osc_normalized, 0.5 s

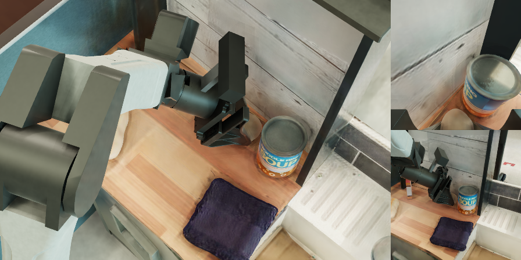R 449 54 17, 54 -67 -51, -76 -65 3, 41. Camera 104 -155 803, 33 30 -89, 67 -75 0

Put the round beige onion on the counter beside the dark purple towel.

[-0.140, 0.024, 0.240, -0.001, 0.006, -0.004, 1.00]
